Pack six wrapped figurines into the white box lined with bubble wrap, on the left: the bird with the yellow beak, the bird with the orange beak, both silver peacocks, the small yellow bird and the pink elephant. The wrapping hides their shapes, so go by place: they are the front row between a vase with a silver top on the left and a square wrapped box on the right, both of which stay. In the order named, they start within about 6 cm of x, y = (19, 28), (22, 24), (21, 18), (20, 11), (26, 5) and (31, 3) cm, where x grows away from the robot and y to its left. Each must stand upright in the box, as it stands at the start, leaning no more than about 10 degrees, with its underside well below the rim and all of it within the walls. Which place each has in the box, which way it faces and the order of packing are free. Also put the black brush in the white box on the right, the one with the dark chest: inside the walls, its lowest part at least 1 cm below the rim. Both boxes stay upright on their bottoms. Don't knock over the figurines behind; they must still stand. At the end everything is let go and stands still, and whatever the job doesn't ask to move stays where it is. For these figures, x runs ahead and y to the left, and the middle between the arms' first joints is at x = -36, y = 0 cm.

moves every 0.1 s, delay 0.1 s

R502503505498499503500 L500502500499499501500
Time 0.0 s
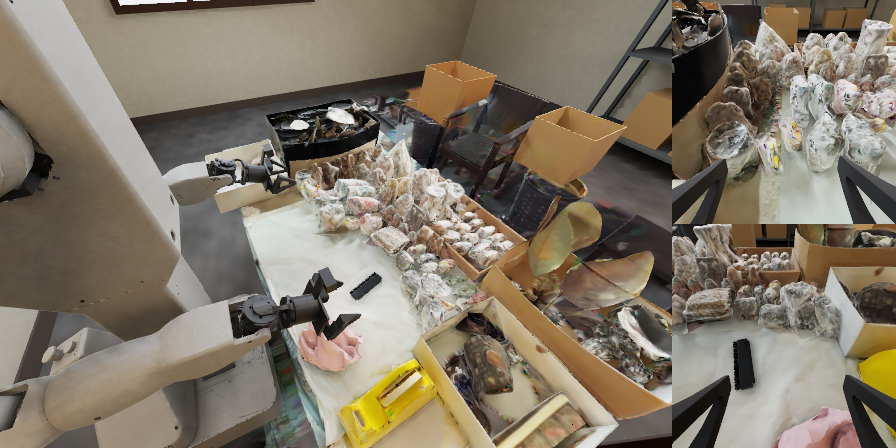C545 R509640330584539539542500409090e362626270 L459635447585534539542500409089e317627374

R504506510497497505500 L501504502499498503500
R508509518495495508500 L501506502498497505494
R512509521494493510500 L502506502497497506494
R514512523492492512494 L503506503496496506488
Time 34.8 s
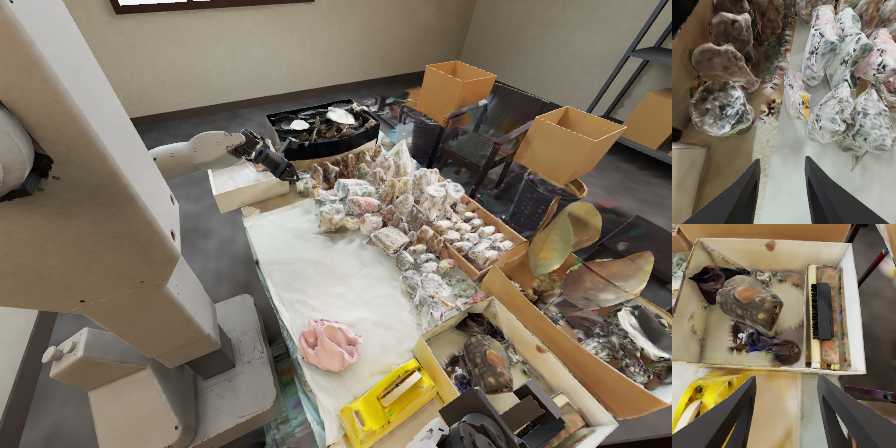C545 R564630271559575531547500411049e452541198 L463641448557578526555487418036e328625427

L515497505500496499500
L513500499499497500500
L510503493498498500500
L510504492497498499500
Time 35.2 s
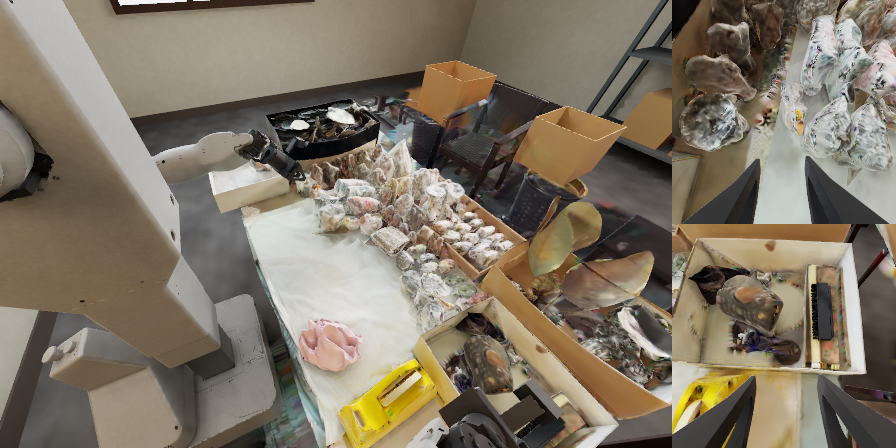C545 R564630271559575531547500411049e452541198 L468640450556578529558488420036e334628425

L508502497
L507500502500497500500e515509477
L508501500e517510472
L507503494
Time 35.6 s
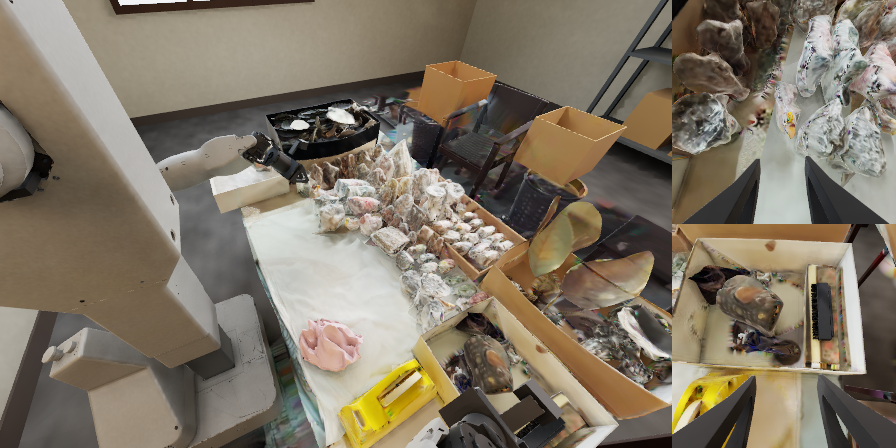C545 R564630271559575531547500411049e452541198 L471640449555578530561487422036e339631416

L504502495
hold
L500500503
hold
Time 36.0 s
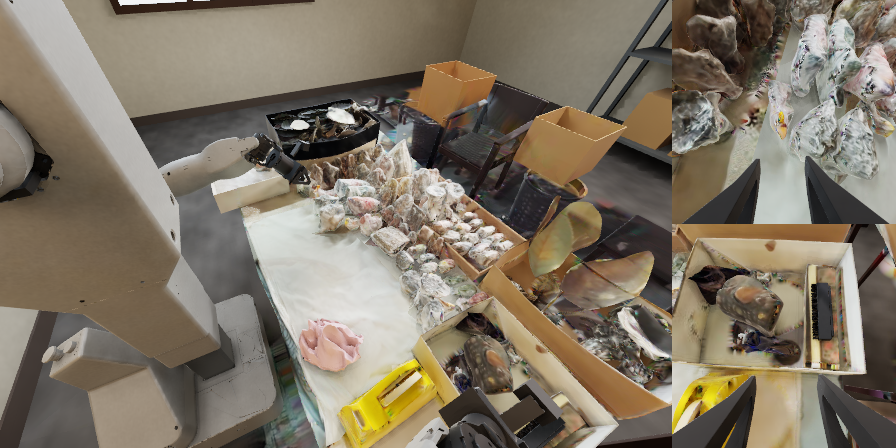C545 R564630271559575531547500411049e452541198 L472641447555578529561485422036e342633411

hold
hold
L499501501
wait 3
L505508505
L510515510
L512518512
L512515510e504494525
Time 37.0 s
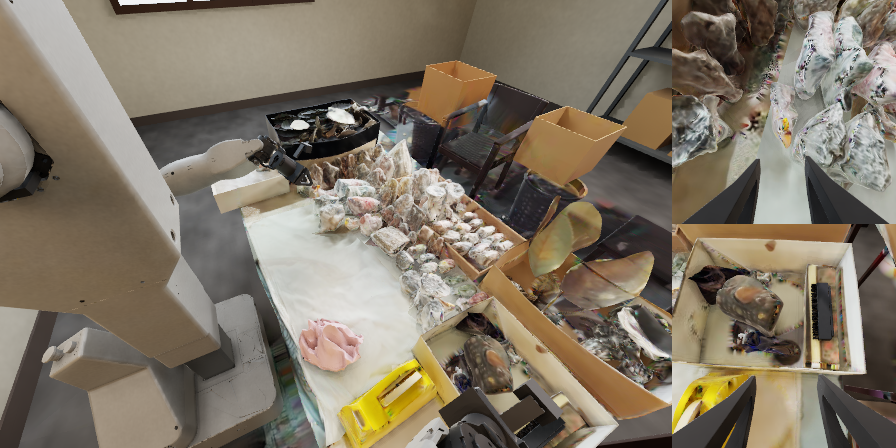C545 R564630271559575531547500411049e452541198 L474645449555579528561485422036e342633414

L511512506e502493525
L509511508
L508510510
L509510506
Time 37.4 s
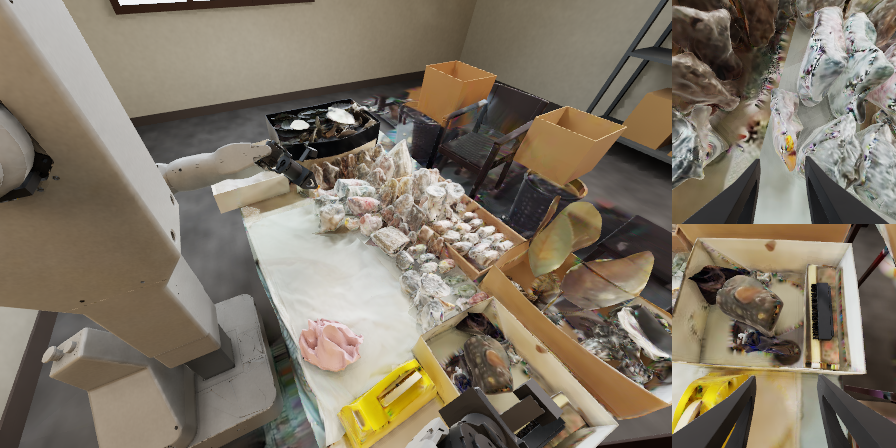C545 R564630271559575531547500411049e452541198 L478650452555579529561486422036e344631421

L509511502e504496515
L509511504e504495517
L508510508
L508509509
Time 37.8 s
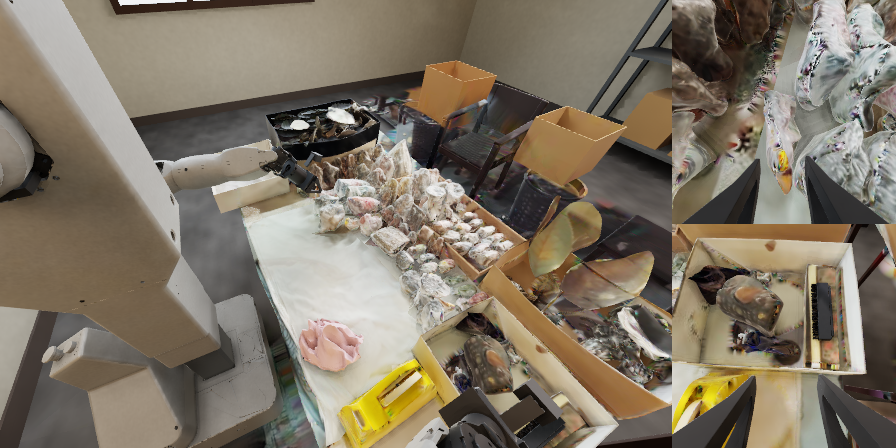C545 R564630271559575531547500411049e452541198 L481655453555579528561486422036e345630425

L506505503
L503502500500500500494
L501500500500499500494e500498506
L501500499500500500488e500498506
